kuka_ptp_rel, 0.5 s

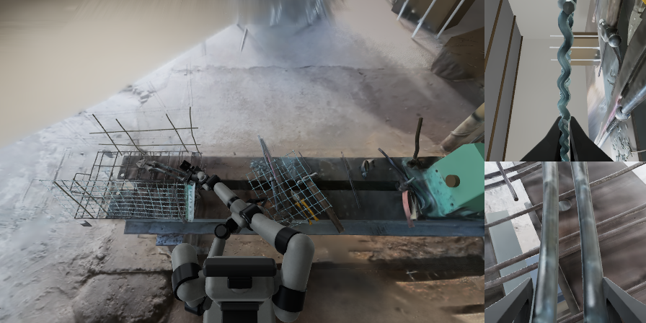R joints -30 -35 -22 -32 -19 16 -28, 549 292 44, 33 76 -57, 91 -41 -2, 51. L joints 33 9 -25 -131 -98 -35 -12, 382 -118 121, 61 -79 -1, -1 0 -100, 5. Camera -123 4 1231, 54 -1 -84, 0 -100 1

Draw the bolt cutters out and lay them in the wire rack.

R: PTP_REL {A1 0.23, A2 0.12, A3 -0.68, A4 -0.63, A5 0.11, A6 0.45, A7 0.05}
R: GRIP(10.5)
L: GRIP(0.0)
